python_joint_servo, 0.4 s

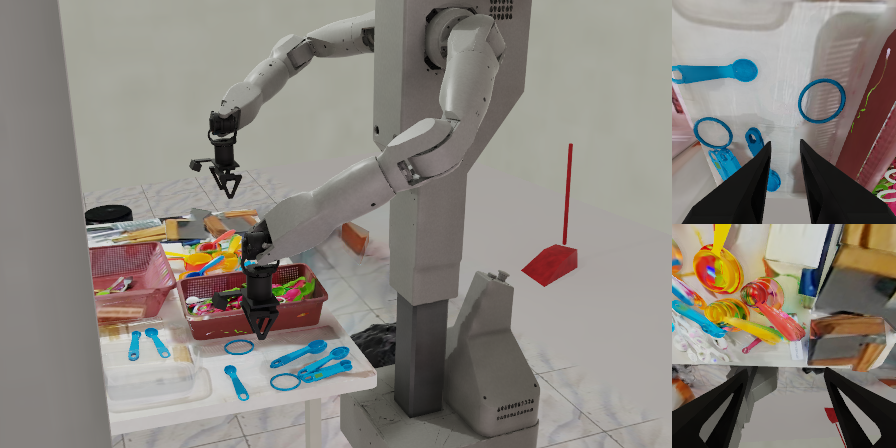R joints -62 -63 88 99 -140 -47 -60, 518 -318 191, 0 0 -100, 0 -100 0, 89. L joints 58 48 -90 -67 113 52 -31, 622 359 64, 4 1 -100, -3 -100 -1, 34. Torso joints -182. Base. Head 9 54. Camera 1037 1841 884, -35 -87 -34, -93 38 0
right.servo_j([-1.079, -1.098, 1.533, 1.730, -2.436, -0.812, -1.042])
right.gripper.move(0.089)
left.servo_j([1.008, 0.833, -1.563, -1.172, 1.971, 0.907, -0.537])
left.gripper.move(0.034)
torso.move(-0.182)
base.move(0.000, 0.000, 0.000)
head.move(0.150, 0.946)

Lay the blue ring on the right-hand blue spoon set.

right.gripper.move(0.090)
left.servo_j([1.069, 0.765, -1.648, -1.069, 1.842, 0.926, -0.345])
left.gripper.move(0.040)
base.move(0.000, 0.000, 0.001)
